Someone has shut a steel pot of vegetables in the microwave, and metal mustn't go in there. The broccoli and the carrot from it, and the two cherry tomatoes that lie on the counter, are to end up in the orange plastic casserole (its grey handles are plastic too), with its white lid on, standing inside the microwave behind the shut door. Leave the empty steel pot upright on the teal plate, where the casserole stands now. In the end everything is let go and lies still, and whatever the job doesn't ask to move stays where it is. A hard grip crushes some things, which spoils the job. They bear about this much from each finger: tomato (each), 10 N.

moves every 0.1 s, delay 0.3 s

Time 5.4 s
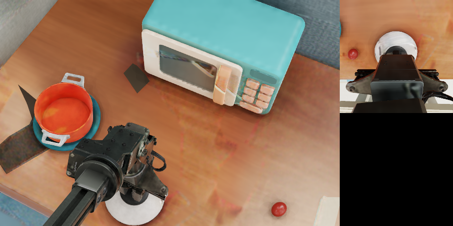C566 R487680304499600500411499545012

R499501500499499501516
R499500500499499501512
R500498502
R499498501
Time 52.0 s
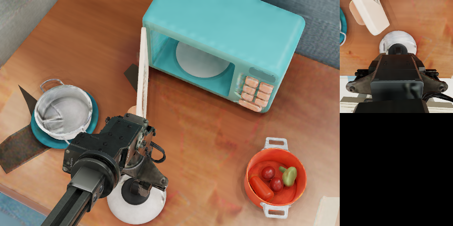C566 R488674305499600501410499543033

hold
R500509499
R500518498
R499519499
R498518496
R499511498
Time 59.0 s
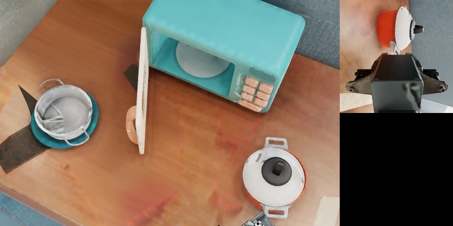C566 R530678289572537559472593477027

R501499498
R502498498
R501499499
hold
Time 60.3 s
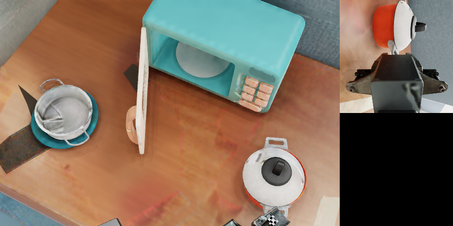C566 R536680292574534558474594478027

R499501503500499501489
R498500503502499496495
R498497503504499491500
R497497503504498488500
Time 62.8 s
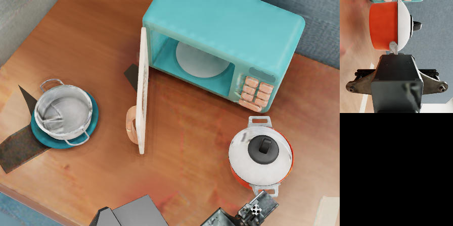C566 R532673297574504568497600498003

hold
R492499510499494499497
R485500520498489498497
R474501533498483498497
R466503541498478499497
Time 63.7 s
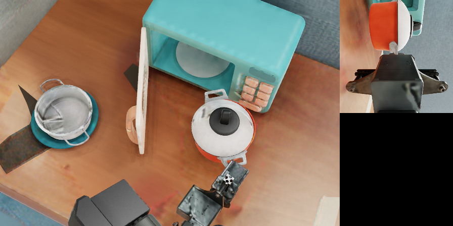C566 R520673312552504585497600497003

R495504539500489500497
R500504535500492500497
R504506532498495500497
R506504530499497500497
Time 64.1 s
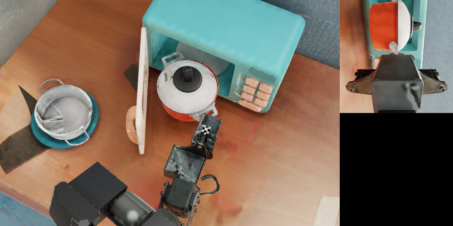C566 R515673328532502595500600498003

R508504529
R510503529
R508505521
R506507514
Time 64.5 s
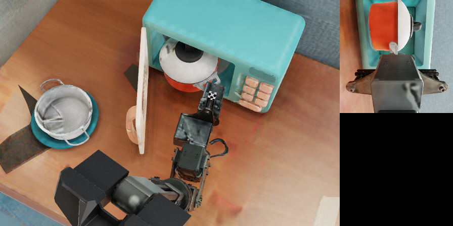C566 R517673340528503596499600498003

R503508508
R502505505
R501504504499500500515
R501503503499500500515
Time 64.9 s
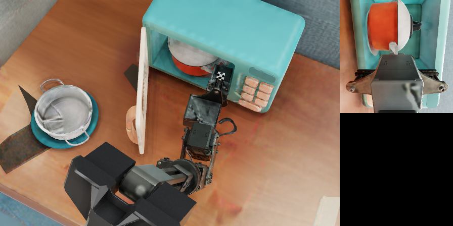C566 R520675346527503596499600497003

R501503502499500500510
R501505501
R501504501
R501503501
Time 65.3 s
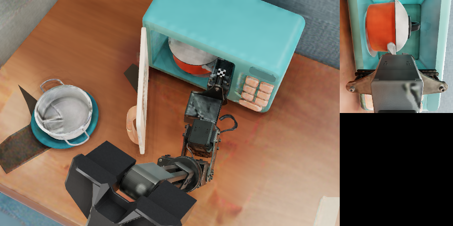C566 R520675347527502596499600498017

R500503500
R500503500
R501503500
hold
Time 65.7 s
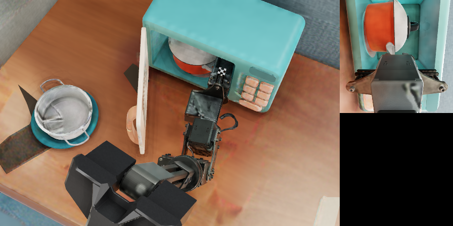C566 R520675347527502596500600498017

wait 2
R496500488500501499500
R493498476500501498500
R486496460499502499500
R482491450499504500500
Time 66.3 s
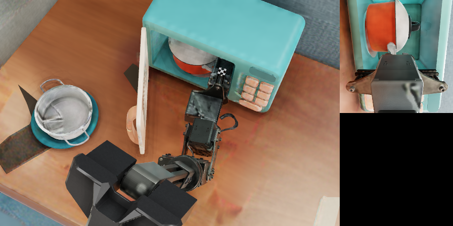C566 R520675346527502596499600498017

R477487447498507501500
R471485449497508501500
R464484454497508501500
R457485460497507501500
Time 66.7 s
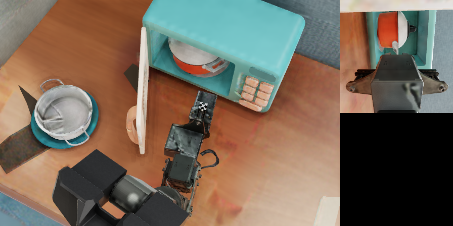C566 R512675328533507594497600494017

R447490478496506502500
R440494494496505502500
R433488507496502503500
R434482511496502504500
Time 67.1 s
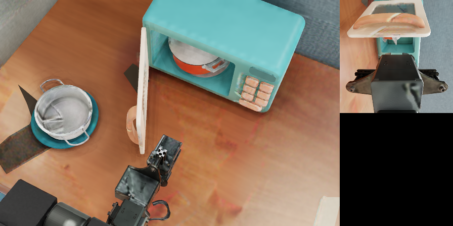C566 R497670313549513586493599490017

R441464512500502504500
R451455509499504504500
R479478511497508506493
R504506515495512505493
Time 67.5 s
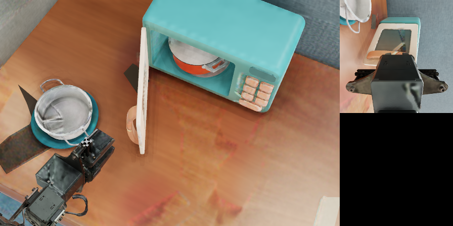C566 R473664316556522580490598480017

R522525512495511502492
R528533510496507501495
R525526506497505500500
R518518502498504500500
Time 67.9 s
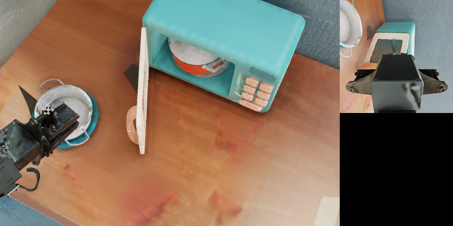C566 R470662322564529571480596478007

R509508501
R503503500
hold
hold
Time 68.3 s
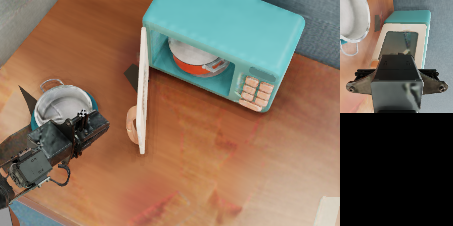C566 R477669323568532566478595476003

R510499499
R518499498500498500500
R530498497500496500500
R537498495501494500500
R542497497501494499500
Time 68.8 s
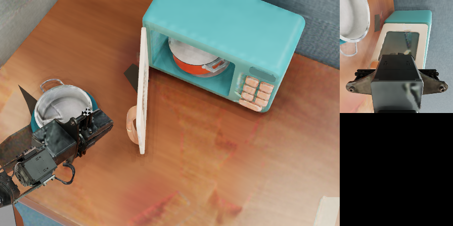C566 R480670324566532568479595476003

R542498500500493499500
R542499505500494500500
R542499509500495499500
R539499515500494499500
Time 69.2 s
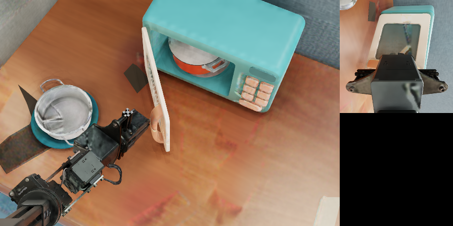C566 R496670325554532578483595472003

R537499518500493499500
R530499518500494499500
R525499518500495500500
R517500515500496500500
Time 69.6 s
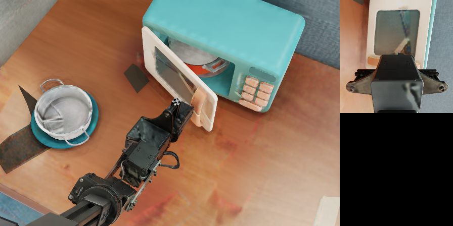C566 R510669331545532584486595471003

R512500510500497499500
R506500504
R504500501
R502499500
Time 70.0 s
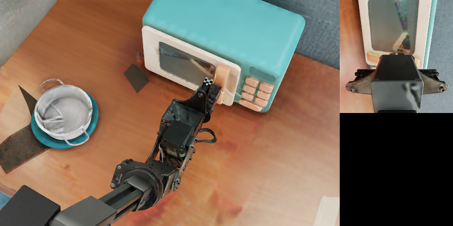C566 R515669336540532586488595470003

hold
R505496492501500500511
R508492483501500500511
R512490474501501499525
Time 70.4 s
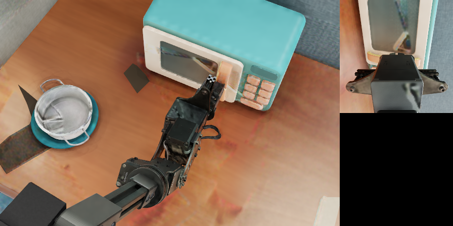C566 R516669336540532586488595470003

R514488468501501499520
R511490474501501499518
R508492482501501499509
R502496491
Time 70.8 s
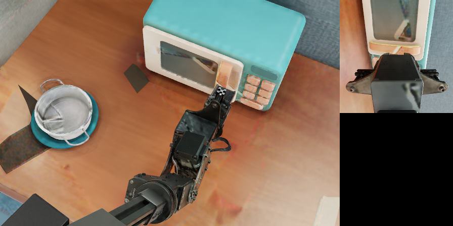C566 R520668328539533586488594469030

R500498495
R498498498
R499497499
R499497498
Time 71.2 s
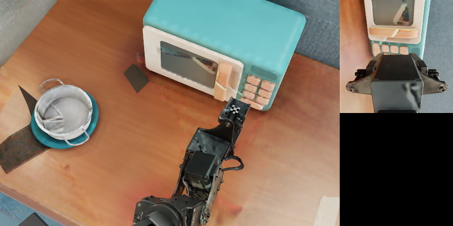C566 R522666324540533586488594470039

R499497498
R499499499
hold
hold
hold
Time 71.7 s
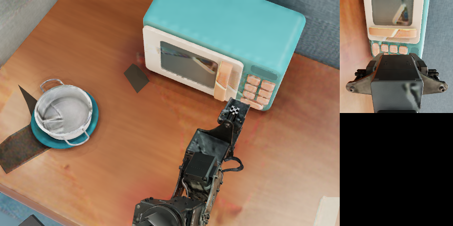C566 R522666323540532586488595470039

hold
hold
hold
hold
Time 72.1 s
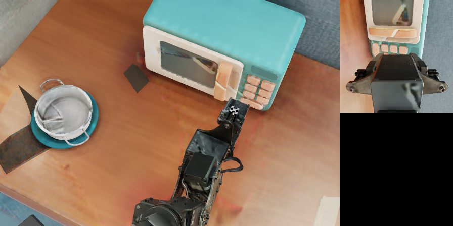C566 R522666323540532586488595470039

hold
hold
hold
hold
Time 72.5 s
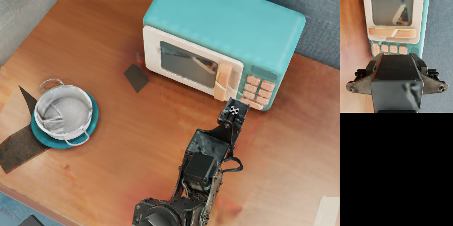C566 R522666323540532586488595470039

hold
hold
hold
hold
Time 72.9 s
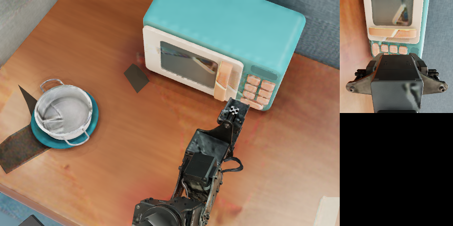C566 R522666323540532586488595470039

done
